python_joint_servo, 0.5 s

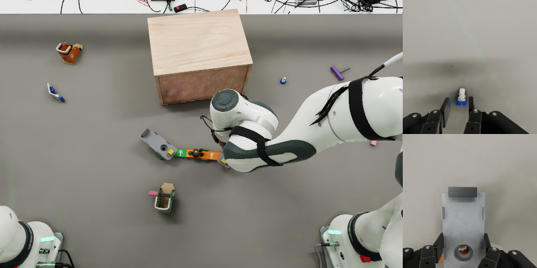R joints 49 15 4 -132 -8 139 99, 291 -140 54, -3 -16 -99, -61 -78 15, 57. L joints 10 23 34 -124 -16 132 56, 374 873 66, -15 -12 -98, -3 -99 12, 30. Camera -60 -3 1028, 40 -3 -92, -3 -100 2
right.servo_j([0.858, 0.270, 0.076, -2.307, -0.143, 2.421, 1.726])
right.gripper.move(0.057)
left.servo_j([0.168, 0.410, 0.586, -2.167, -0.287, 2.299, 0.986])
left.gripper.move(0.030)

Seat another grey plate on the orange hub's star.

right.servo_j([0.857, 0.301, 0.076, -2.281, -0.172, 2.413, 1.748])
right.gripper.move(0.016)
left.servo_j([0.166, 0.405, 0.588, -2.171, -0.285, 2.300, 0.984])
